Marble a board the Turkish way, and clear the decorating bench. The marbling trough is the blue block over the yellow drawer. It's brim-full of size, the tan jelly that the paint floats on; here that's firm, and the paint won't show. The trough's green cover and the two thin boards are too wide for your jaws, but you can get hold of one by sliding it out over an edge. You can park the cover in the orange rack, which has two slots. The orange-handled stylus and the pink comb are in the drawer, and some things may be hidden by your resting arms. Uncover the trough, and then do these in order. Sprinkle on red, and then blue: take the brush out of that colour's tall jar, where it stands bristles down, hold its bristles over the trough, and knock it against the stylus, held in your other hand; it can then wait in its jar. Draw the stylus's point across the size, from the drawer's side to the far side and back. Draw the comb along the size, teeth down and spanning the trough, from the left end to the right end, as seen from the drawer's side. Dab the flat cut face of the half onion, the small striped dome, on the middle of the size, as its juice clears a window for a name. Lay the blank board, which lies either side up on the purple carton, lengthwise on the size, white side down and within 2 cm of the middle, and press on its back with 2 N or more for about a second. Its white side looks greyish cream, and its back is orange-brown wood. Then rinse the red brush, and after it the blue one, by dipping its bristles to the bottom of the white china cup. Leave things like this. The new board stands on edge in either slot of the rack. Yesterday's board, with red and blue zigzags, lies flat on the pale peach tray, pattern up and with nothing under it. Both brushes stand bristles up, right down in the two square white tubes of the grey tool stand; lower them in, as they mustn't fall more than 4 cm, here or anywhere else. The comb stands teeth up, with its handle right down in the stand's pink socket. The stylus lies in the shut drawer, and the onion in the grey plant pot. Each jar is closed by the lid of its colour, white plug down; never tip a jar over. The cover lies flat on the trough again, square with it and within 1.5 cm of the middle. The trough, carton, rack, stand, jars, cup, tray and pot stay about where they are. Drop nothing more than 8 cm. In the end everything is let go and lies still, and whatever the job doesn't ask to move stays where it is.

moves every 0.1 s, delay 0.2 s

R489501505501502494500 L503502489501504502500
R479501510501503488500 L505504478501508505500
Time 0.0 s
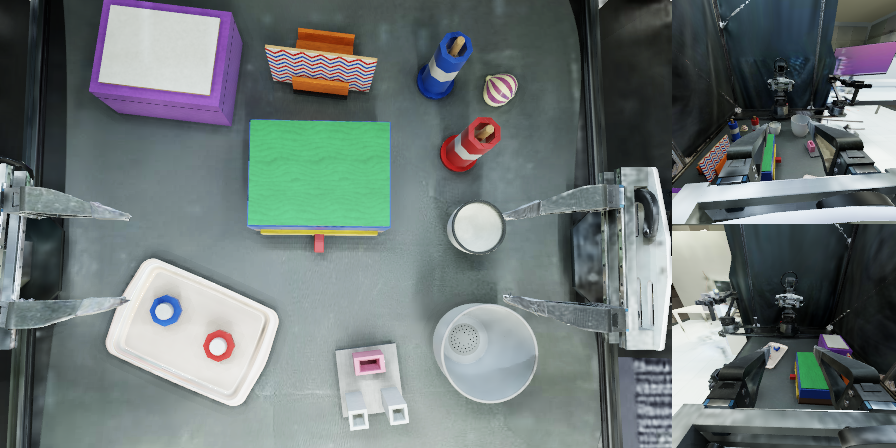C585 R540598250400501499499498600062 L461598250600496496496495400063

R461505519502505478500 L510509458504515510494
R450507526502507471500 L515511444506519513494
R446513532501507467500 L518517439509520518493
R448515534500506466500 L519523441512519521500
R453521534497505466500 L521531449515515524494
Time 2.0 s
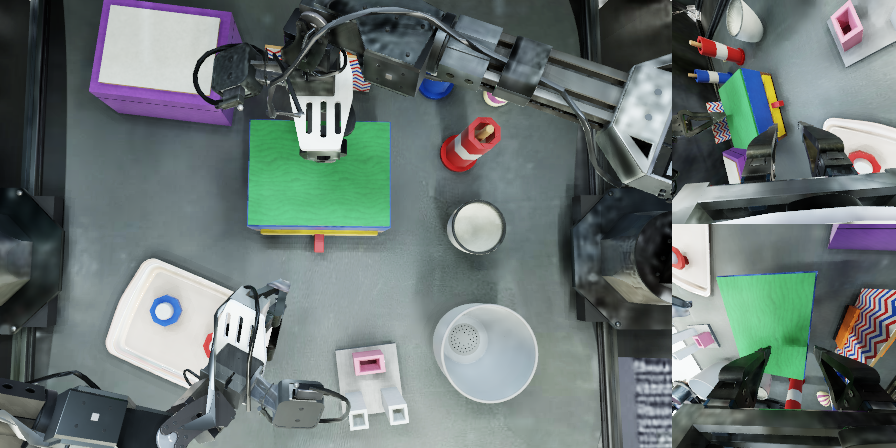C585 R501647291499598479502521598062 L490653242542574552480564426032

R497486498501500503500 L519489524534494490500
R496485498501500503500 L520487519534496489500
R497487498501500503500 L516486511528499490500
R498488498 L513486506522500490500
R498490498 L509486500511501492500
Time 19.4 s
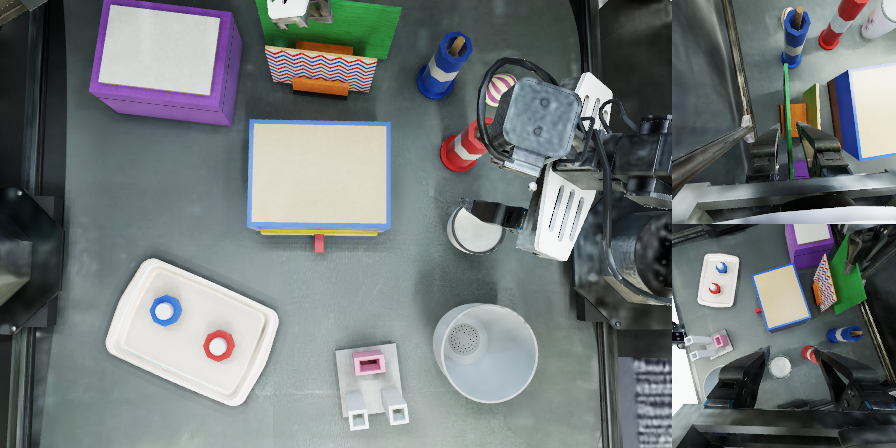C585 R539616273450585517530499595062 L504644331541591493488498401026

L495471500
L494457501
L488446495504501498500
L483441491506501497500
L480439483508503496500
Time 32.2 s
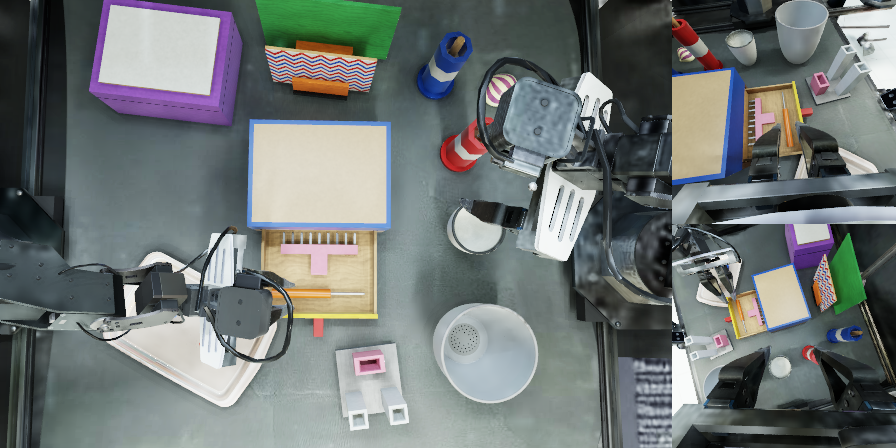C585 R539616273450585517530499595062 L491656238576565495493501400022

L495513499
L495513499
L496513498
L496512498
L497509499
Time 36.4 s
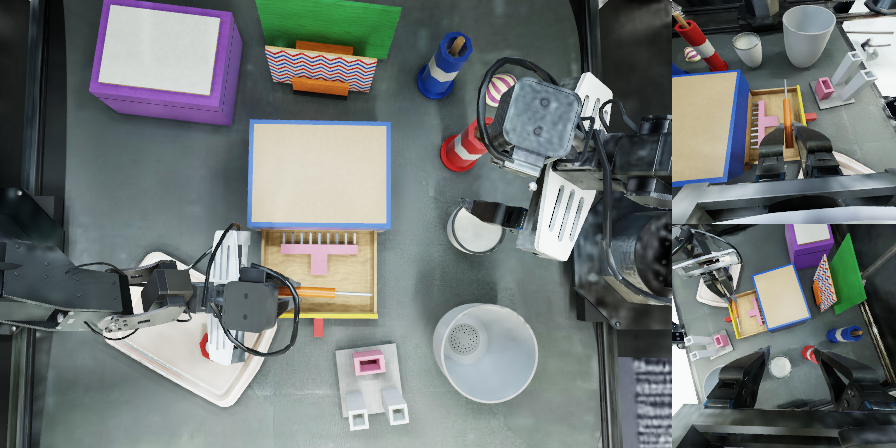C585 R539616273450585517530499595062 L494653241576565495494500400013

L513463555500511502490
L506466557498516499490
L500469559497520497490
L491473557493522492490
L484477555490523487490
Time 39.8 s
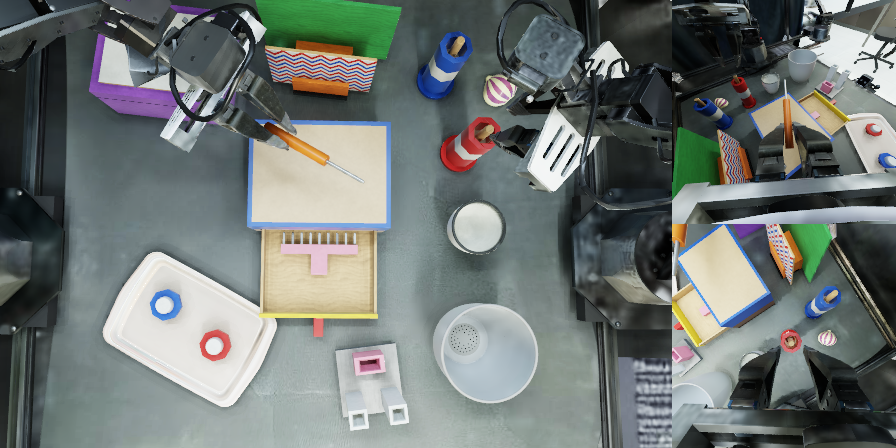C585 R554633291464590523555500584031 L492631284573550454446500416013

R502503499
hold
hold
hold
hold
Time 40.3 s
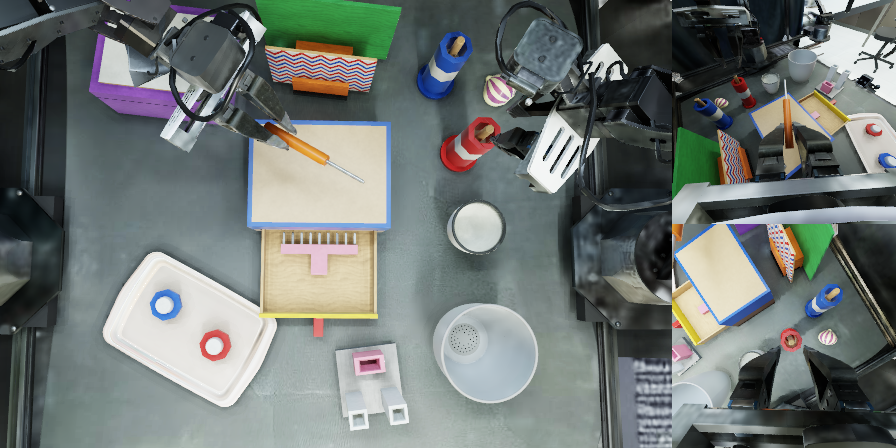C585 R555634290465591523554500584031 L492631284573550454446500416013

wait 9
R499504500
R498508500501500500500
R497515502
R495519502
R495521502
R495520501
R496512501
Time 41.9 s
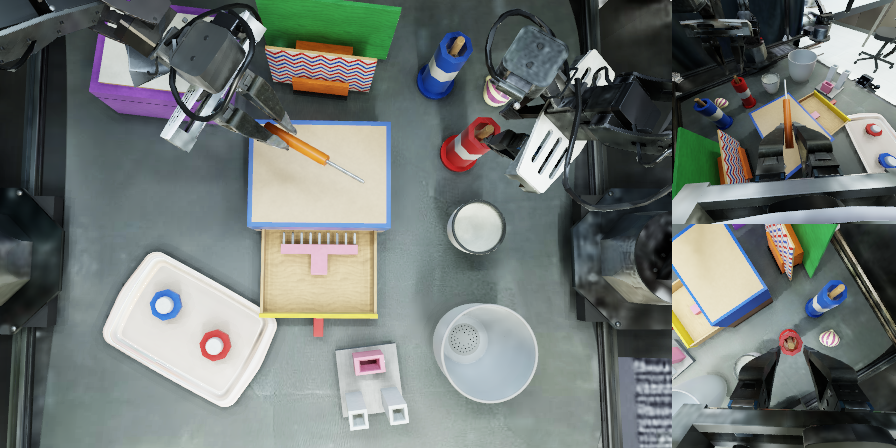C585 R554640291465591524555499584031 L492631284573550454446500416013

R497506500
R499503500
hold
hold
hold
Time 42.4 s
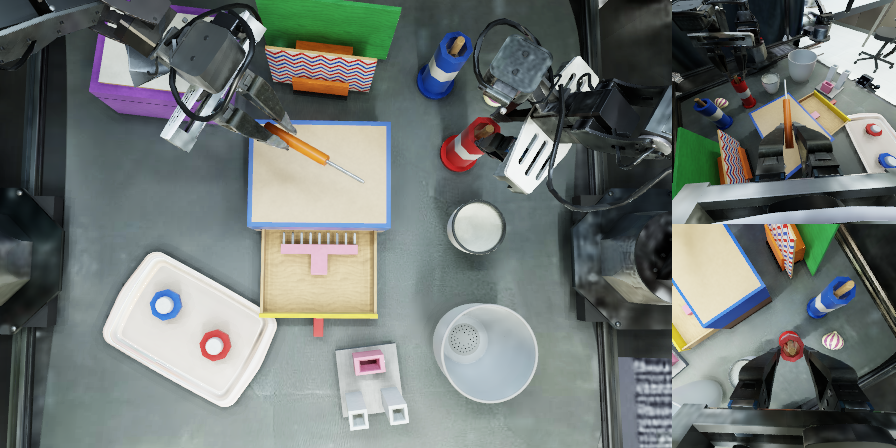C585 R553644292465591524555499584031 L492631284573550454446500416013

R499500499501500500469
R499500499501500500469
R499500499500499500483
R500500500500500501491
R500500500500500500491
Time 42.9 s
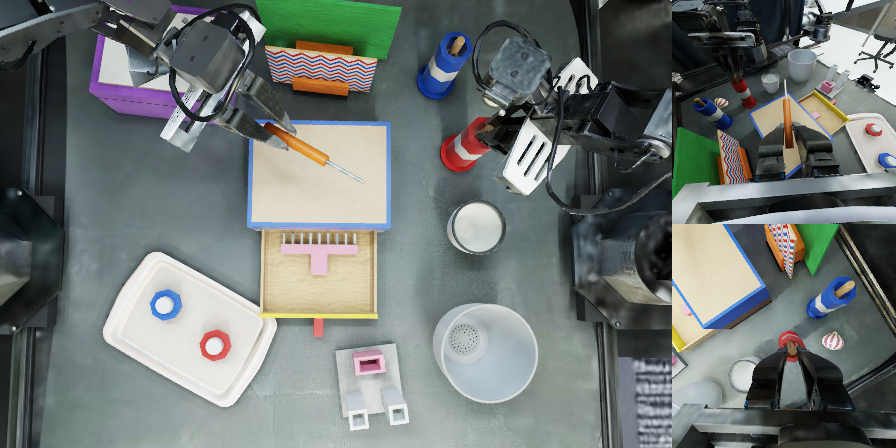C585 R553644292465591524555499584010 L492631284573550454446500416013

R501500500500500500491
R499494501501500501491
R497488502501500502491
R497475502501500503491
R496465502502500503491
R496456502502500503491
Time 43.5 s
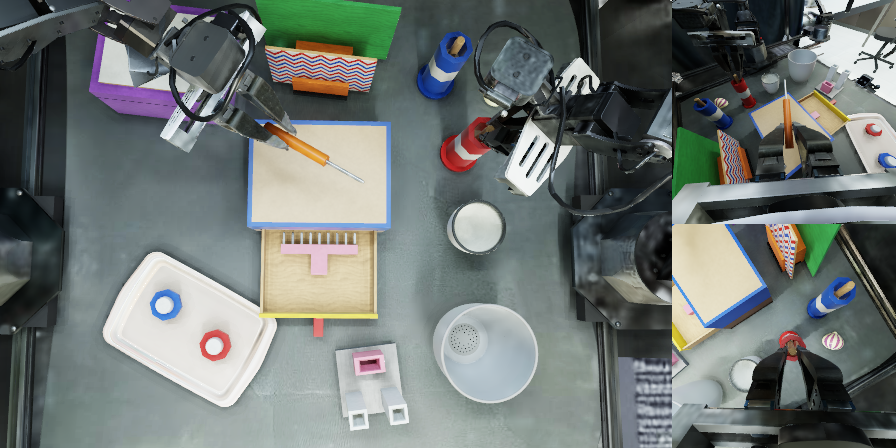C585 R553642291464590524554499584010 L492631284573550454446500416013

R498454502
R498452501
R499451501
R499451500
R499451501
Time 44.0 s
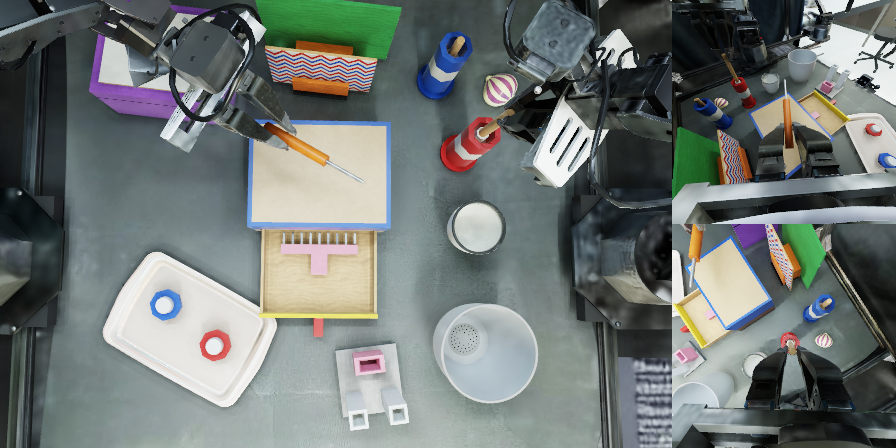C585 R553626291463589525555499584010 L492631284573550454446500416013

R495454501
R490456501
R473469504500499500491
R457480505
R445493504499499499491
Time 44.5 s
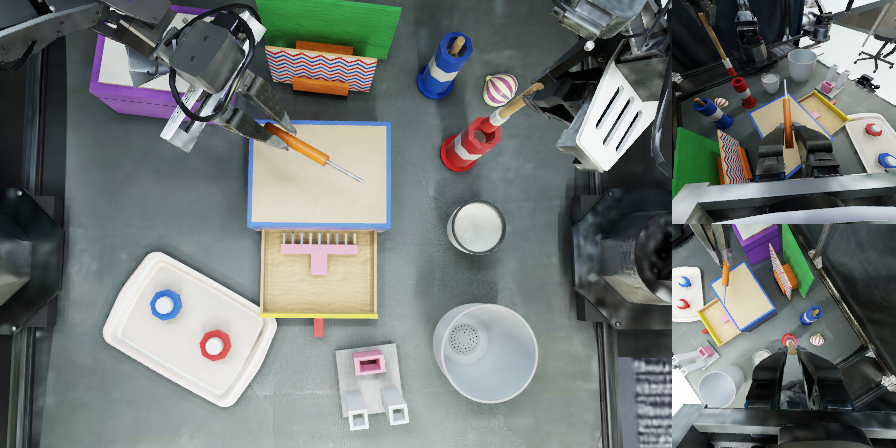C585 R551608292463589525555499584010 L492631284573550454446500416013

R439497503
R437502499
R437505497500499500491
R438507493
R440509491
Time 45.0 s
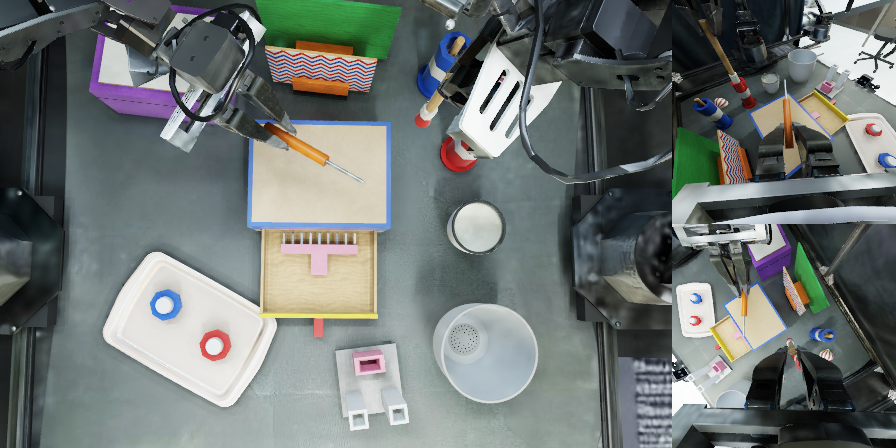C585 R525609293466591523554500584010 L492631284573550454446500416013

R451507491
R462504492
R478498496
R489492498
R495490500
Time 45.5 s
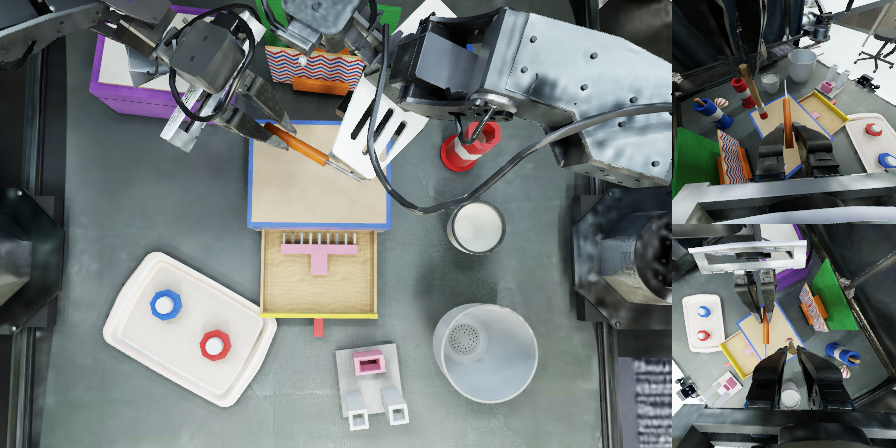C585 R508615290467592522554499584010 L492631284573550454446500416013

R496490500
R496490500
R497490500
R498491500
R499494499
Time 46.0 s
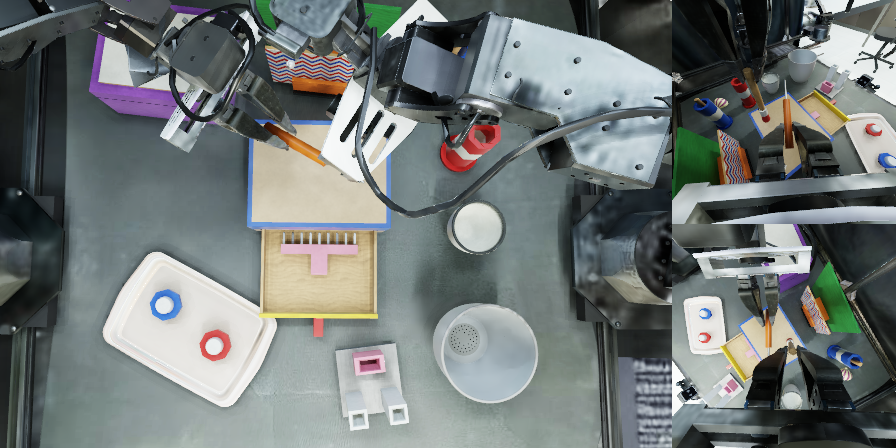C585 R506615290466591523554499584010 L492631284573550454446500416013

R500495500
R500496499
R501496500
R501498500
hold
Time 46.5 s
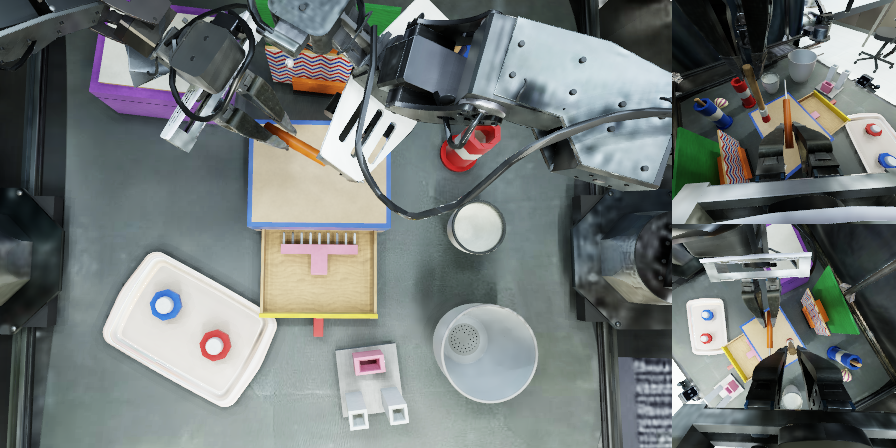C585 R506614290465591523554500584010 L492631284573550454446500416013

hold
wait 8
R496500493
R491502487
R484502475
R480505468499499500491
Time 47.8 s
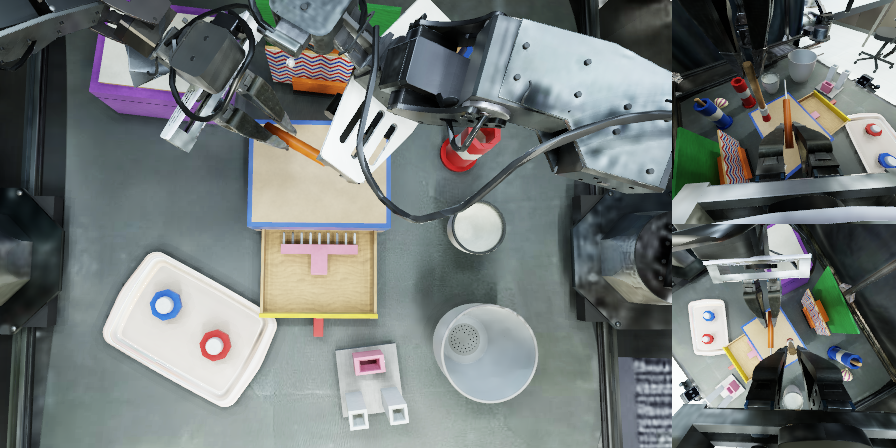C585 R505612288464590523554500584010 L492631284573550454446500416013

R483507474
R488507483
R496506495
R502506503
R508505513
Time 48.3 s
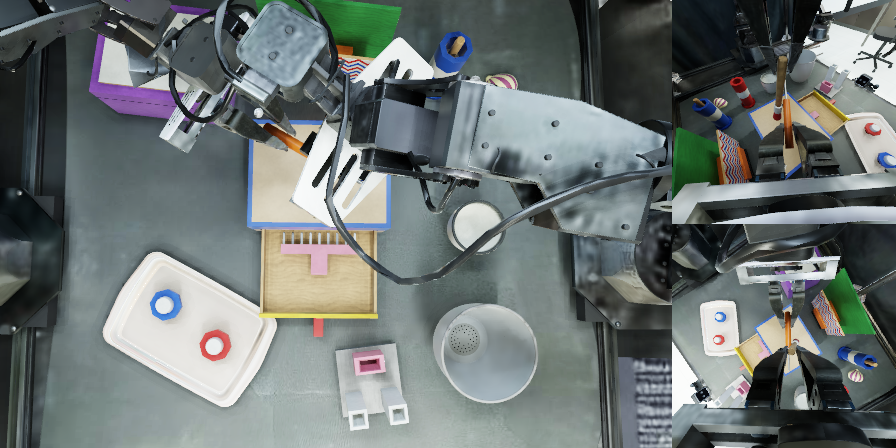C585 R500612280463590523555500584010 L492631284573550453446500416013

R514505522
R512504519
R507503511
R495504489
R488504476
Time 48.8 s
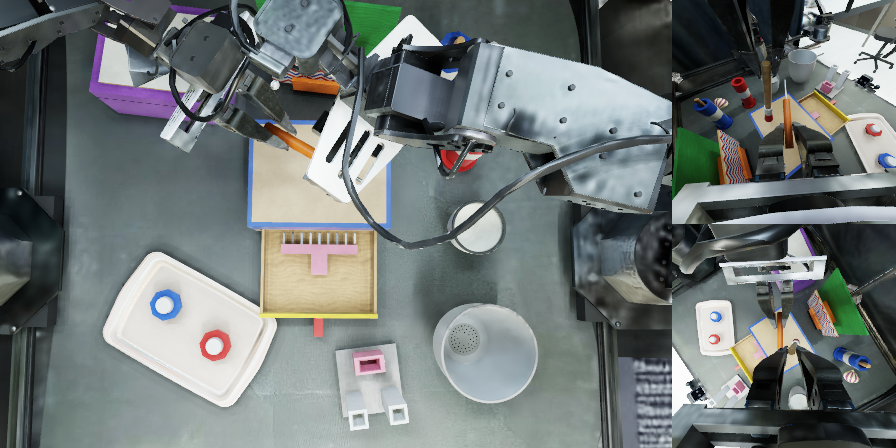C585 R503613285463590522554501584010 L492631284573550454446500416013

R486503476
R489505483
R498505500
R503505507
R511504519
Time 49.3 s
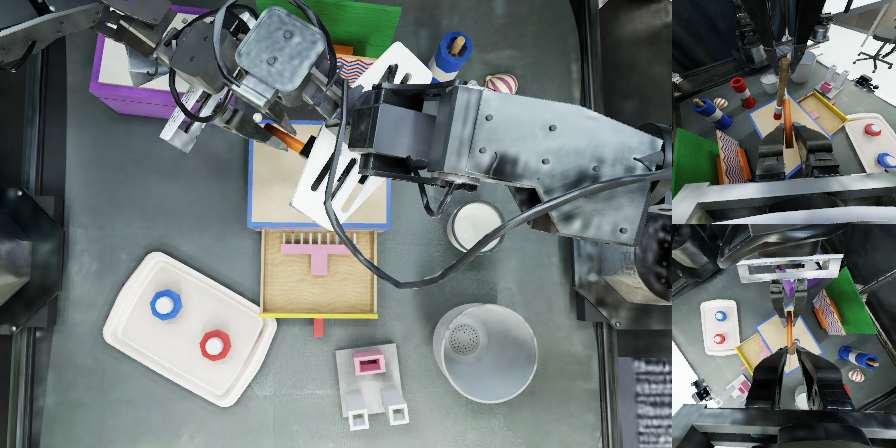C585 R500613280464590523554500584009 L492631283573550453446500416013

R519504529
R531500532
R539496527
R550492519
R558492516
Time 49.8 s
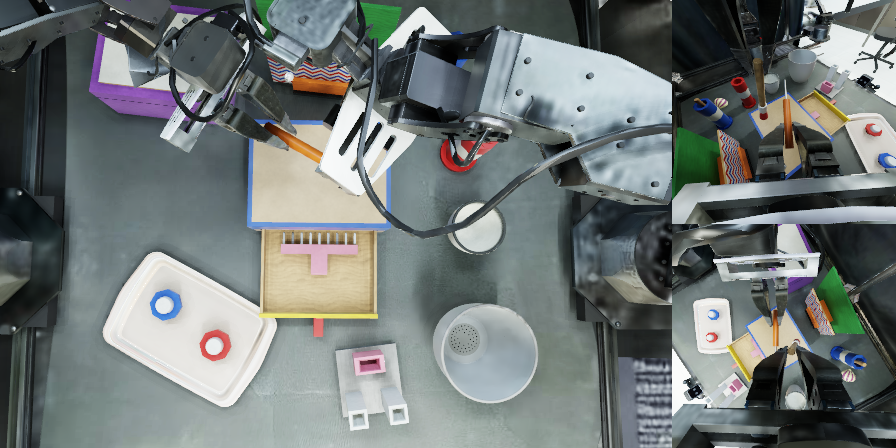C585 R509612289463590522553501585009 L492631284573550454446500416013

R564494512
R566497510
R566503503498500497492
R565506499498500498492
R557513497
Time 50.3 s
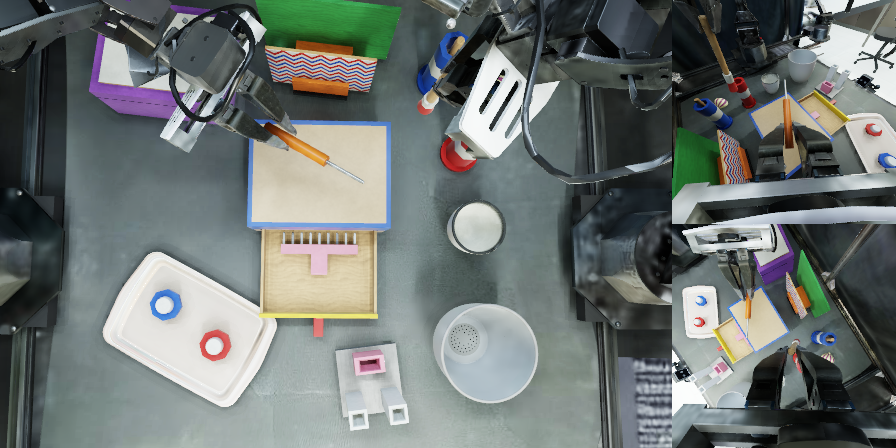C585 R532606293462590523553501585009 L492631284573550454446500416013

R548519495498501498492
R529522497498501497492
R513521498498500497492
R504518500498500497492
R502514501498500497492
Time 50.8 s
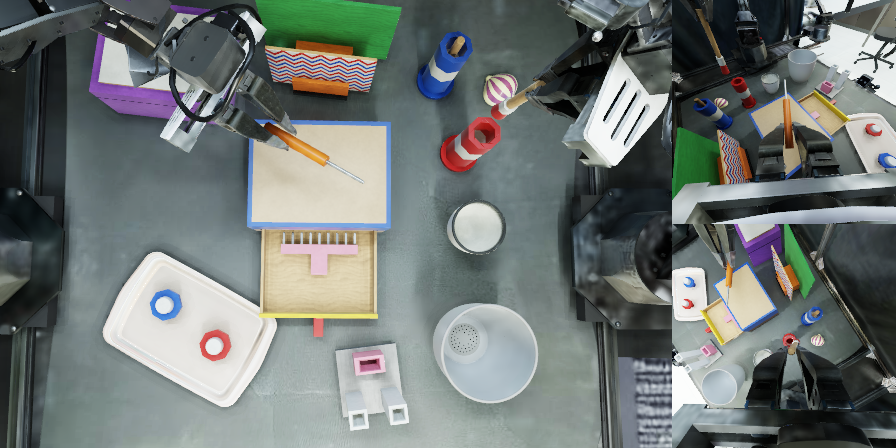C585 R553608292462589523554501584009 L492631284573550454446500416013

R501511501
R500510501
R501510501
R500510501
R500509501
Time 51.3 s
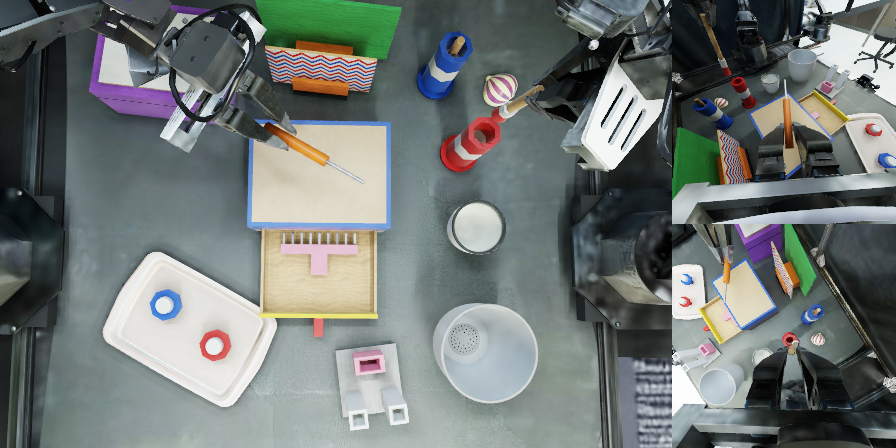C585 R553610291462590523553501585009 L492631284573550454446500416013

R500506501
R500503501
hold
hold
hold
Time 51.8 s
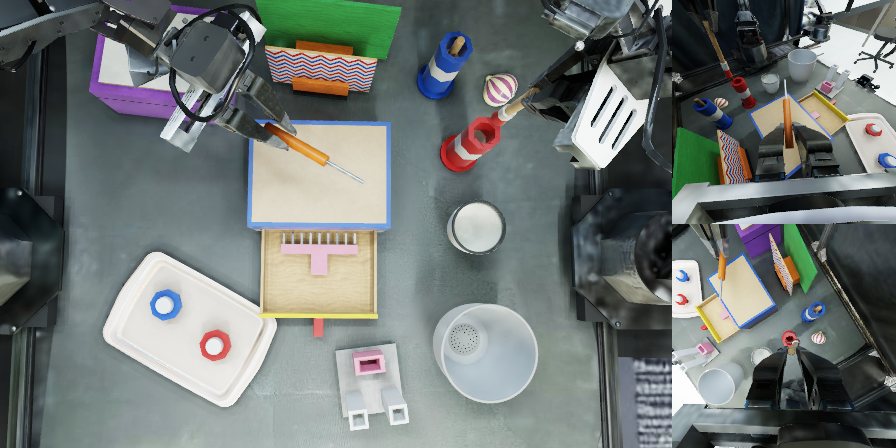C585 R553612292464591522554501584009 L492631284573550454446500416013

hold
R500502500499500505492
R500504500498499509492
R500507501497500511492
R500511501496501511492
R499516500497501508492
R499520500499501504492
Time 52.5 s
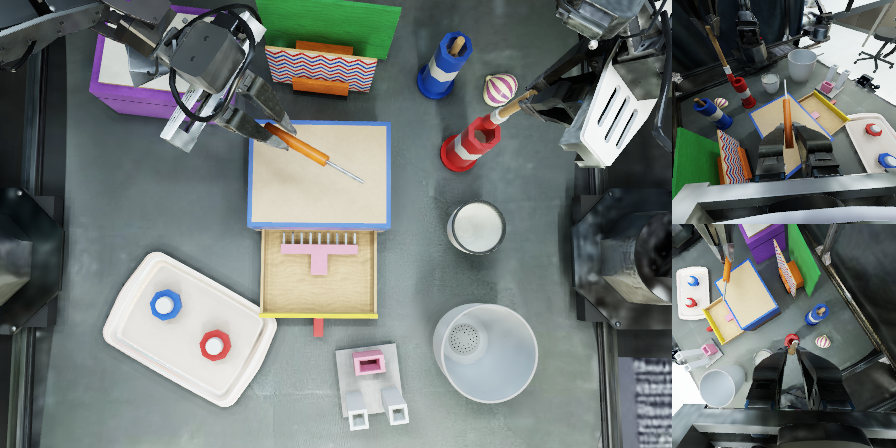C585 R553615292456588519552508585009 L492631284573550454446500416013

R499529499
R501542498
R505557495496499496492
R509569491494499493491
R514577488492500490491
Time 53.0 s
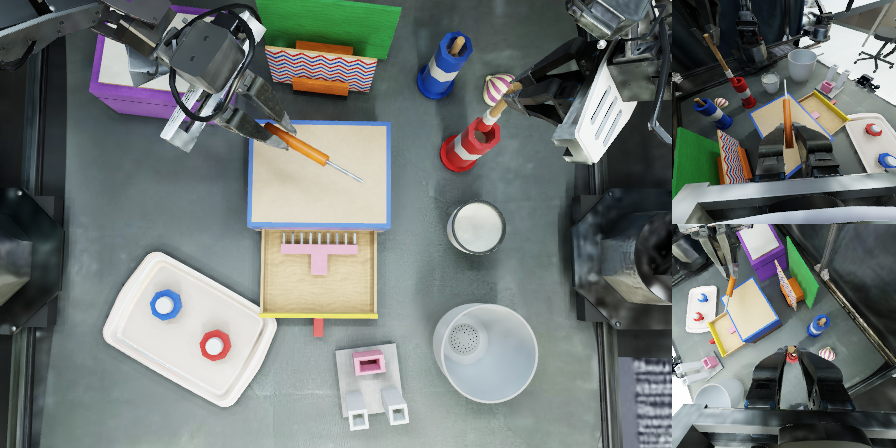C585 R549618295443578525552510585010 L492631284573550454446500416013

R517581486490500487491
R519576484489499485490
R500500500500500500491
R500500500500500500491
R503502497498500498491
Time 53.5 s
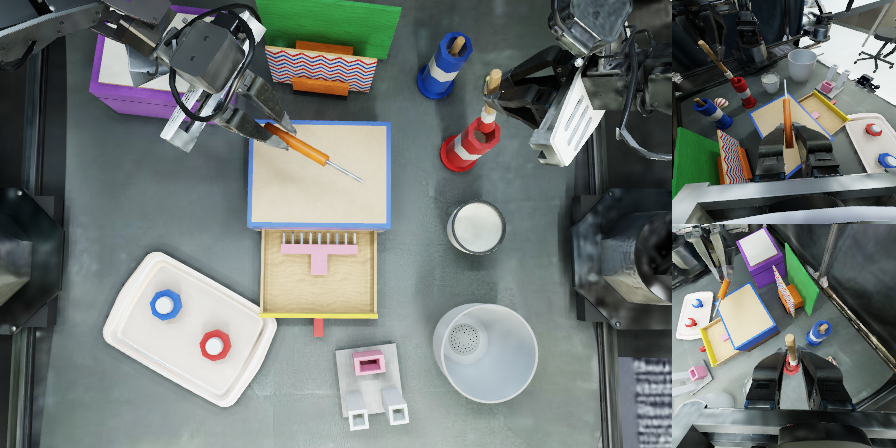C585 R547625298440575529552509585010 L492631284573550454446500416013

R500503499
R500502499
R500498500499500500518
R500494499499500500518
R500489498500497502514
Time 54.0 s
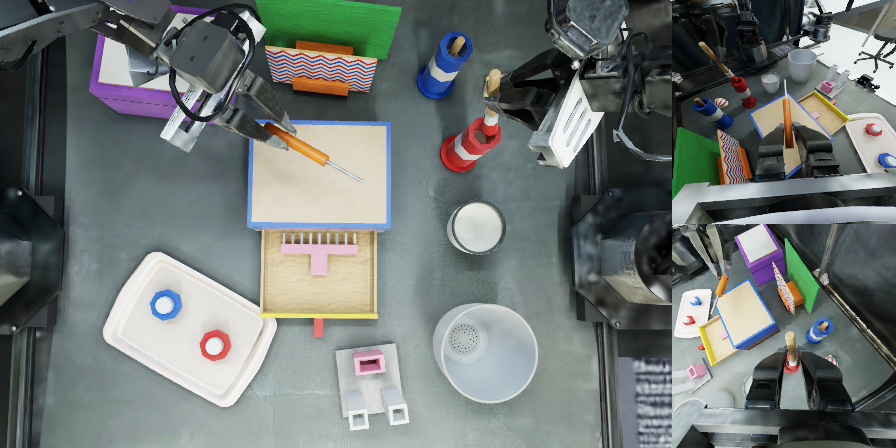C585 R548625297441576528552509585011 L492631284573550454446500416013

R500483499501494505500
R501482497502489510500
R502484495502486513500
R504489493502484516500
R504492491501483517500
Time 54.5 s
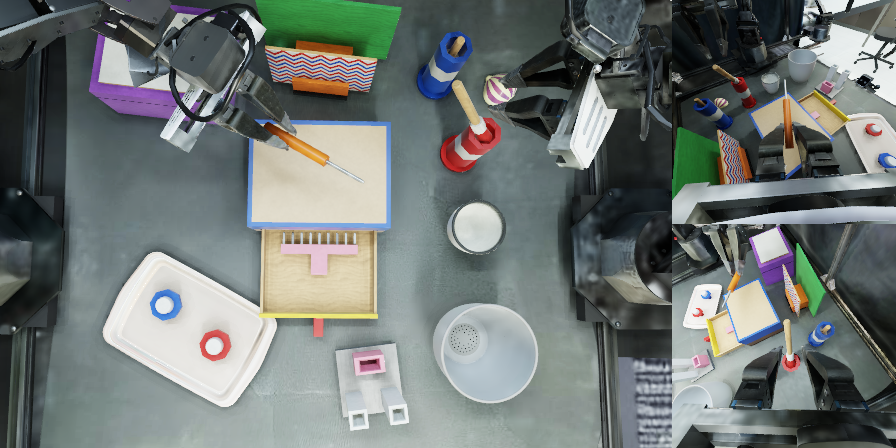C585 R550621295433571521538509592026 L492631284573550454446500416013

R505492491500482517500
R505493490500481517500
R504497492499485514500
R502502493498489511500
R500506494497493507500
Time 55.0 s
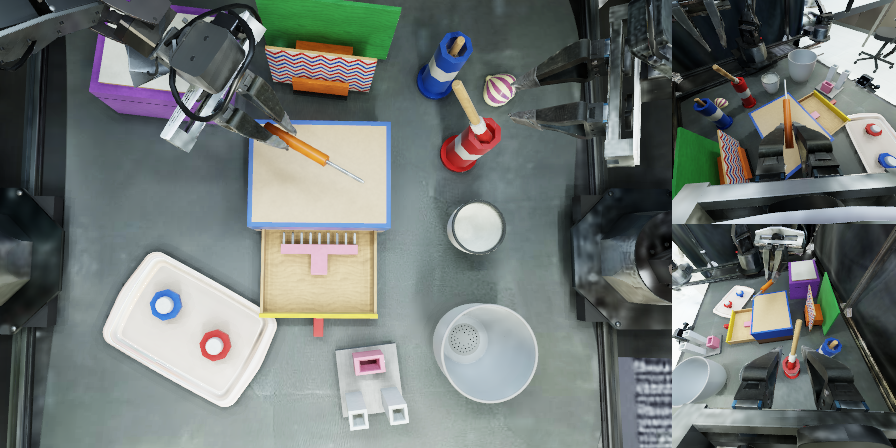C585 R553619293417556504510508599026 L492631284573550454446500416013

R499507497497497504500
R498504498498499502500
R498501498
R499499498
R499499498
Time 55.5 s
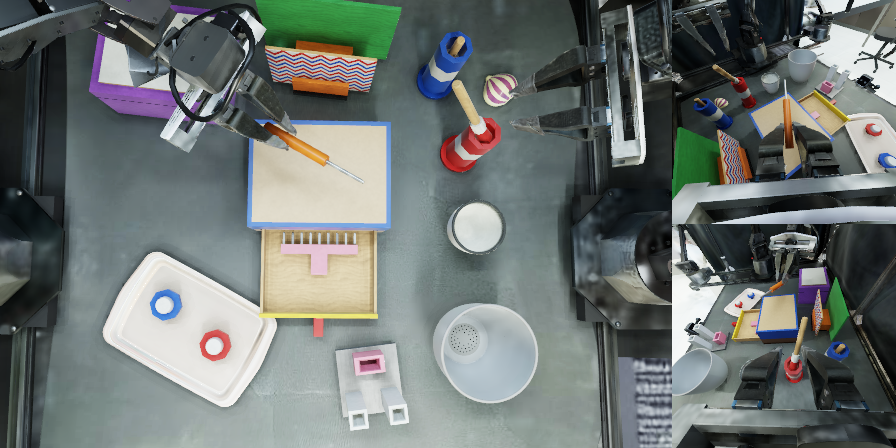C585 R553622292414550497502509600026 L492631284573550454446500416013

R499499499
R499498498
hold
hold
hold
hold
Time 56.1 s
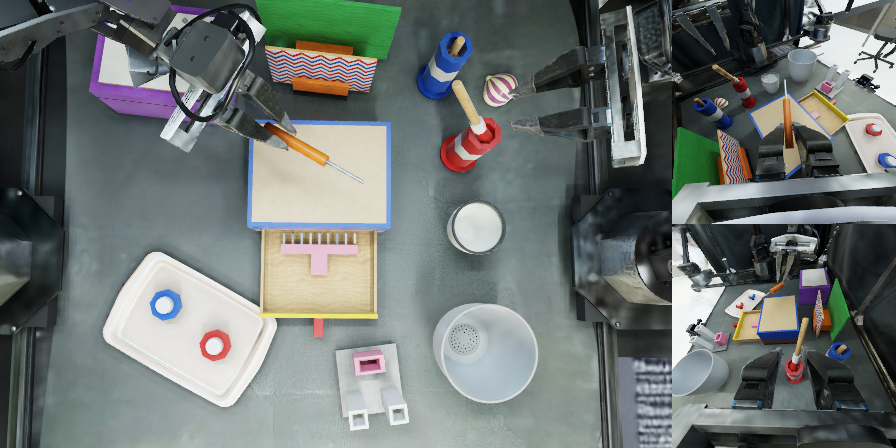C585 R553622291413550496501510600026 L492631284573550454446500416012

R497499501499502495500
R495499503498504489500
R489495505499505479500
R486491507500506473500
R484488509501507469500
R484488511501507468500
R484487513502507467500
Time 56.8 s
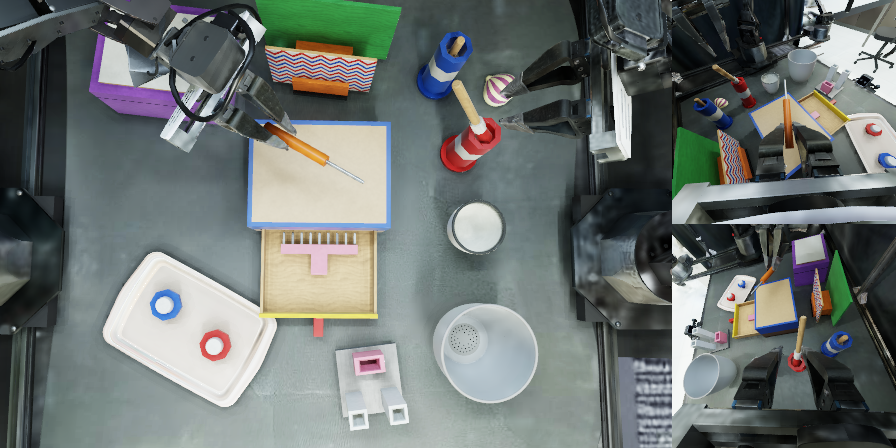C585 R550622292429571498515517597026 L492631284573550454446500416012

R485487513501507467500
R484486512501507467500
R485485512500507467500
R486488511501506471500
R489492509500506475500
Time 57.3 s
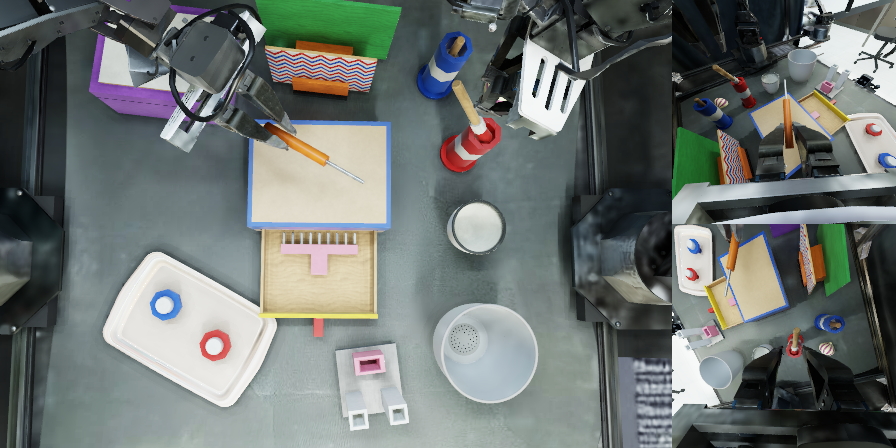C585 R542619295480598499537509593026 L492631284573550454446500416012

R492497507502503486500
R496501504502501495500
R497498504503500500500
R497495503503500502500
R498494503503500502500
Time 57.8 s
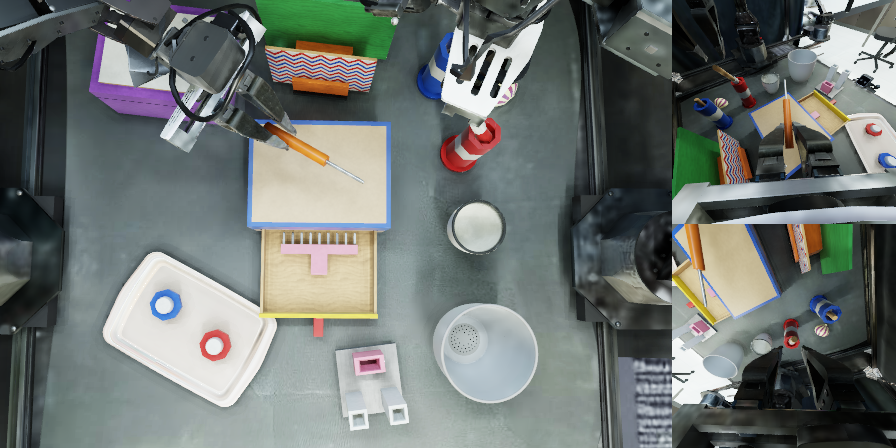C585 R540620297503600496542502591026 L492631284573550454446500416012

R497493503503500502500
R498493503503500502500
R497493502503500502500
R498493502503500502500
R498494501
R499495501
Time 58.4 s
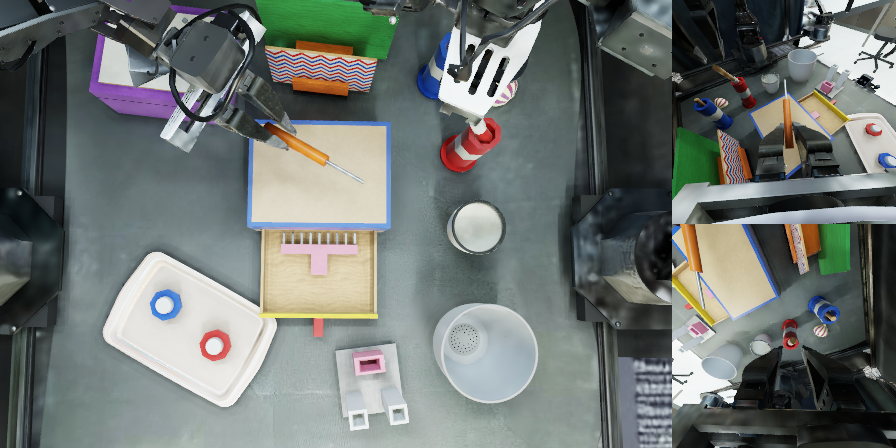C585 R539620297503600498542501591026 L492631284573550454446500416012

R500497501
R500498500
hold
hold
hold
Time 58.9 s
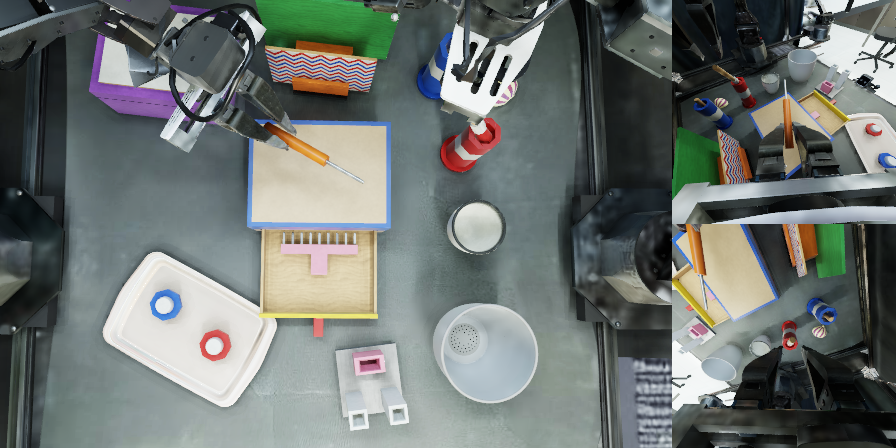C585 R539619298501600499542500591026 L492631284573550454446500416012

hold
R500502500
R500505500
R501509500
R503514500
R503517499
R503518499
R503516499
R503514499
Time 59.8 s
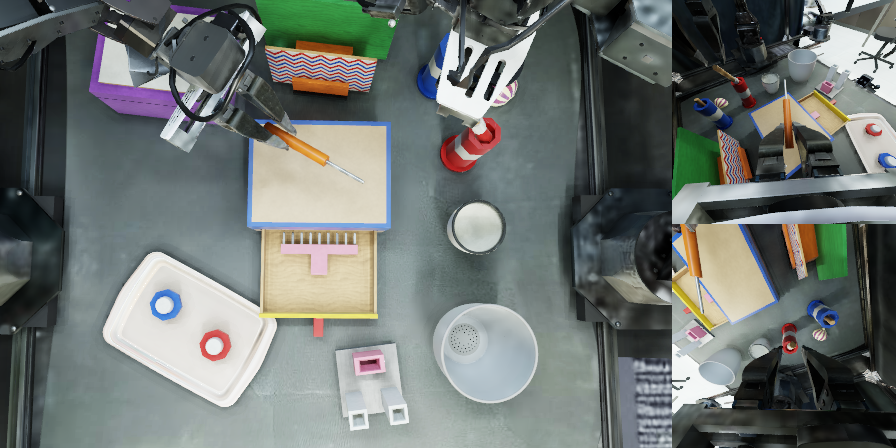C585 R539623298500600500542500591026 L492631284573550454446500416012

R503510499
R503507499
R503506499
R503505499
R503505499
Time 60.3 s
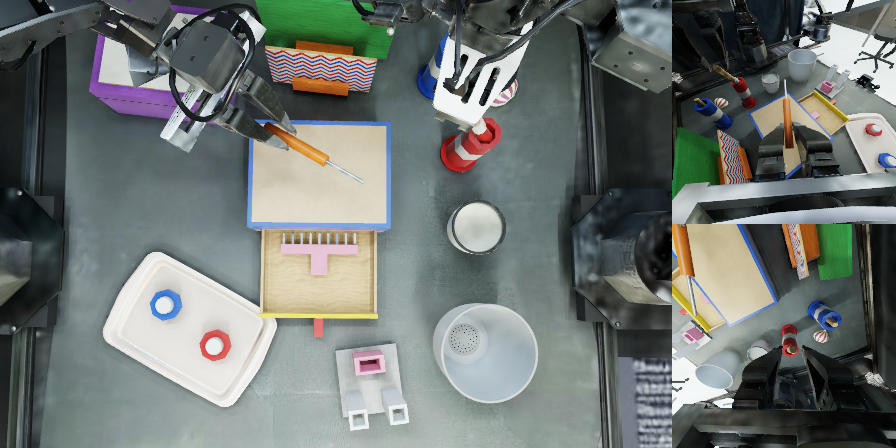C585 R539625298500600500542500591026 L492631284573550454446500416012

R503506499
R503505499499500498474
R502503500499499498474
R501502500499499499487
R500501500500500499491
R500502500500500499491
R500501501500500499491
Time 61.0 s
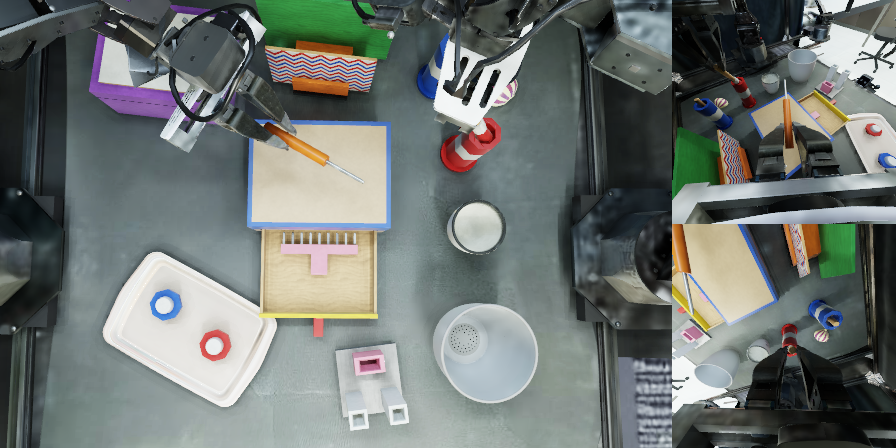C585 R539626298501600500542500591010 L492631284573550454446500416012

R498498501
R496494502500500501491
R494487503
R493481505
R493478505
R494478504501500502491
R499479502504500507491
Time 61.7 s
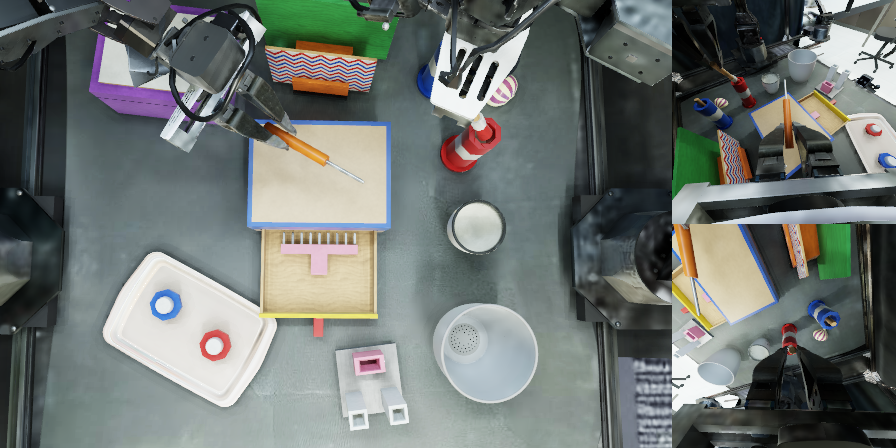C585 R538622298502600499542500591010 L492631284573550454446500416012

R504479499506500511491
R512480495508500518491
R518482493510500522491
R522485491511501523491
R523487491511501524491
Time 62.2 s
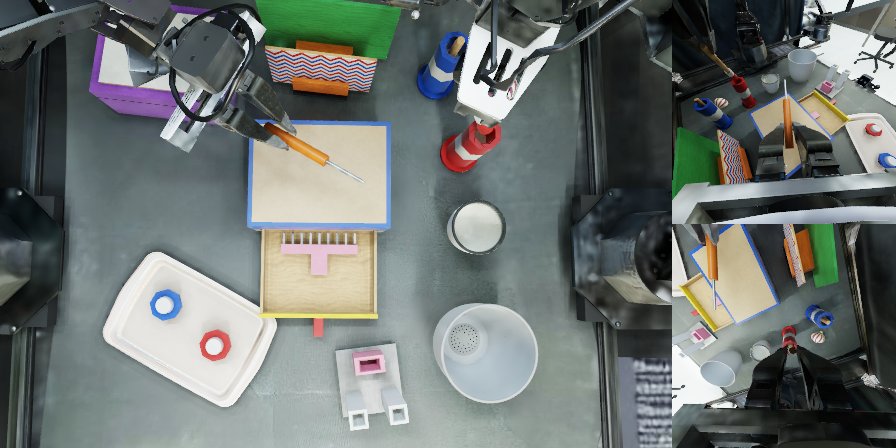C585 R541615297485599507541500591010 L492631284573550454446500416012

R524491491510500523491
R523494491510501523492
R518500493508501518491
R513506495506501514491
R506509498503501508491
